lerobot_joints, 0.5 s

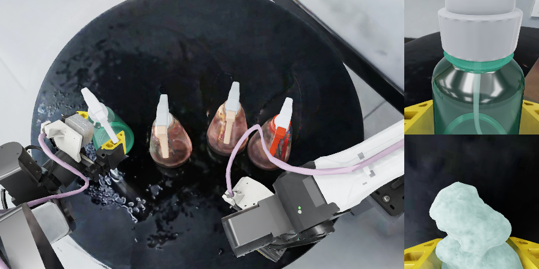R joints 72 104 60 -47 0 59, 89 -26 21, -1 -2 -100, 23 -97 2, 51. L joints -7 128 58 47 66 21, 429 102 69, 26 -95 -17, -96 -26 2, 63. Camera 92 143 721, 30 -24 -92, -63 -78 0
{"right_j1.pos": 72.3, "right_j2.pos": 104.3, "right_j3.pos": 60.3, "right_j4.pos": -47.4, "right_j5.pos": -0.1, "right_j6.pos": 58.9, "right_grip.pos": 54, "left_j1.pos": -7.4, "left_j2.pos": 128.3, "left_j3.pos": 57.8, "left_j4.pos": 46.5, "left_j5.pos": 65.6, "left_j6.pos": 20.7, "left_grip.pos": 66}

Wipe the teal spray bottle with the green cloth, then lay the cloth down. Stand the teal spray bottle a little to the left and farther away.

{"right_j1.pos": 59.3, "right_j2.pos": 96.0, "right_j3.pos": 80.3, "right_j4.pos": -62.2, "right_j5.pos": -12.0, "right_j6.pos": 28.9, "right_grip.pos": 12, "left_j1.pos": -5.0, "left_j2.pos": 106.5, "left_j3.pos": 58.3, "left_j4.pos": 23.4, "left_j5.pos": 67.4, "left_j6.pos": 22.2, "left_grip.pos": 24}
